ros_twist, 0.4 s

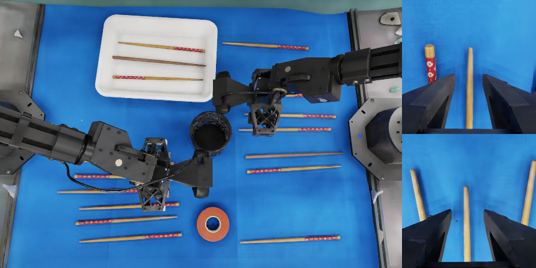R 65 -148 15, 0 -1 -100, 100 -1 0, 28. L -99 92 15, 0 0 -100, -100 -1 0, 24. Camera -133 2 665, 21 -1 -98, 2 -100 2

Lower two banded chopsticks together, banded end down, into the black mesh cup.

right_twist: {linear: {x: 0.005, y: 0.003, z: -0.010}, angular: {x: 0.00, y: 0.00, z: 0.00}}
right_gripper: {position: 0.028}
left_twist: {linear: {x: -0.006, y: -0.002, z: -0.010}, angular: {x: 0.00, y: 0.00, z: 0.00}}
left_gripper: {position: 0.025}
